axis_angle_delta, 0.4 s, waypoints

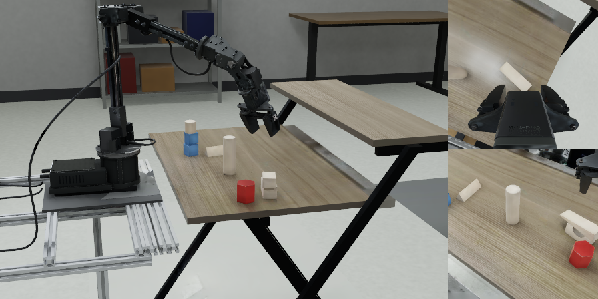R 300 -121 154, 40 10 -91, 48 -87 12, 56. Camera -15 -1299 494, 18 93 -30, 98 -19 0

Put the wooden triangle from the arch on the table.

position: 1.5 1.4 -3.4; rotation: -0.29 0.39 0.87 30.2
